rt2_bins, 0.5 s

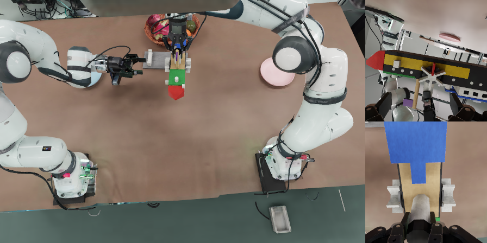R 423 -37 292, -42 5 -90, -12 -99 0, 31. L 421 127 232, -14 -99 0, 94 -13 -31, 85. Camera -203 -15 1121, 34 -2 -94, -8 -100 -1

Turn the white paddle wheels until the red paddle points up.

0 128 129 127 129 129 129 254 128 111 125 128 128 128 0
